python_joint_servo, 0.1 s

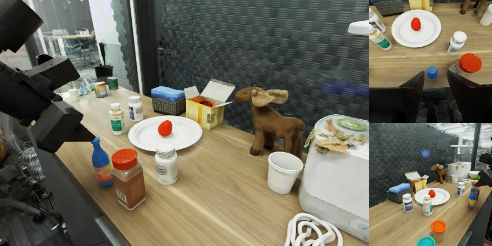R joints -3 75 51 -26 0 0, 354 -18 133, 64 -4 -77, -5 -100 0, 38. Camera 252 -370 308, 65 62 -45, 69 -72 -1
arm.servo_j([-0.048, 1.316, 0.886, -0.448, 0.007, 0.003])
arm.gripper.move(0.038)

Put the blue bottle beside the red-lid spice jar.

arm.servo_j([-0.030, 1.310, 0.876, -0.446, 0.010, 0.011])
arm.gripper.move(0.039)
